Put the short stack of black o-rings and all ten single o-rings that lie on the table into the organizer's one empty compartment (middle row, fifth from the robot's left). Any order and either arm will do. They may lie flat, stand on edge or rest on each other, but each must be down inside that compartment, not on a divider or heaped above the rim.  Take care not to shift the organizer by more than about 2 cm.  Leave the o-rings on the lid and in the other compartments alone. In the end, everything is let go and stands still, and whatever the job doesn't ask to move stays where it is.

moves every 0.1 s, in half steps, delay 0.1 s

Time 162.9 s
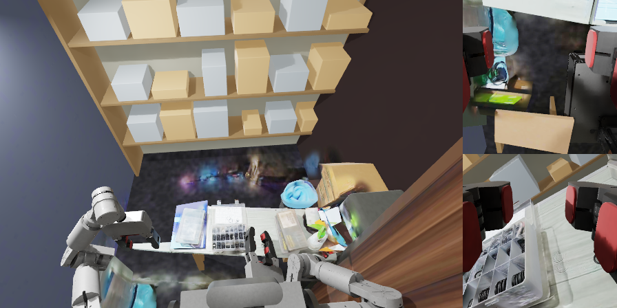C550 R530798368493521598585553495024e564748316 L393781347500600499600500503106e358718315

R500500500500500500487e507508500
R498500499500500500486
hold
hold
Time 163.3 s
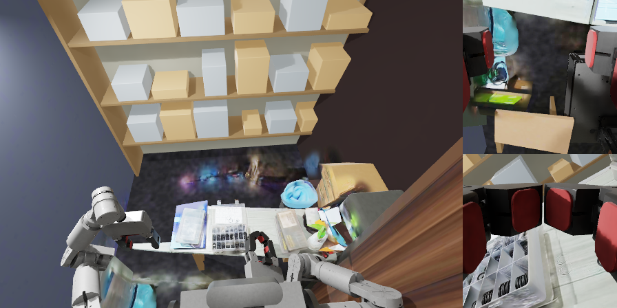C550 R530797368492520598584553496002e565749316 L393781347500600499600500503106e358718315

hold
R509508494502498490500e500508490
R525528478511494464500e498528464
R536542459521488439500e497550434
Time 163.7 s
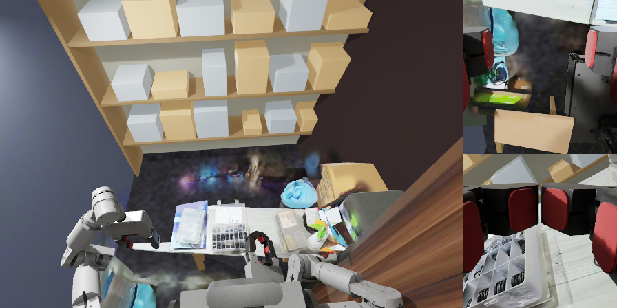C550 R532799367493517598590543499002e565751312 L393781347500600499600500503106e358718315

R535538447527484431500e500556420
R524522448527486441500e501546422
R509508462518492464500e499530446
R502504484506498487500e501510478
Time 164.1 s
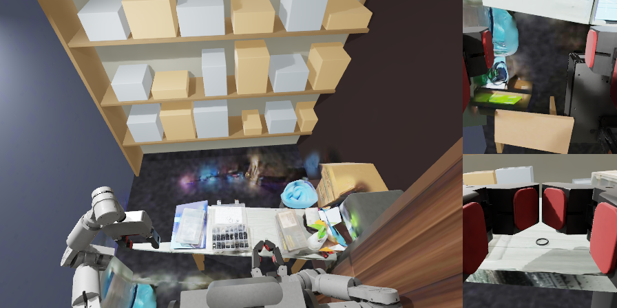C550 R538805358489505599599505511002e565759301 L393781347500600499600500503106e358718315

hold
hold
hold
hold
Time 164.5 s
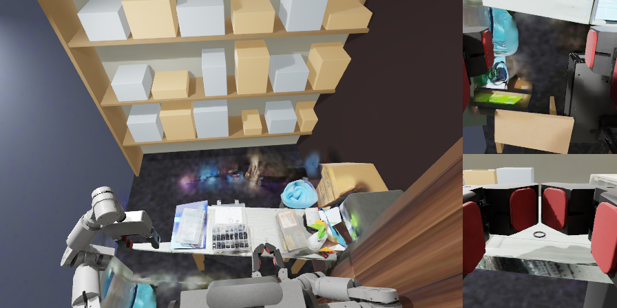C550 R538806356489503599599501511002e565761298 L393781347500600499600500503106e358718315

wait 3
R500506503500500500540
R503512507498500499540
R501518506498500499515
R500522503500500500505e521516498
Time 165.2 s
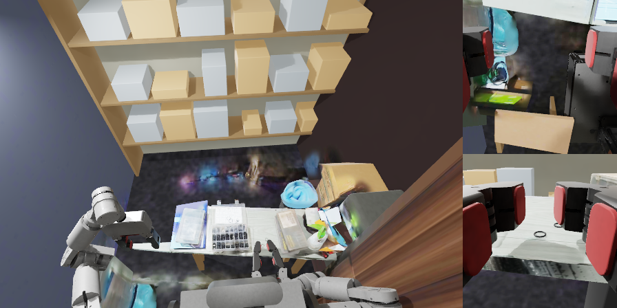C550 R537807357489503599599501511050e566762298 L393781347500600499600500503106e358718315

R502522501e525518496
R503524500497498500512
R500520500
R500516500
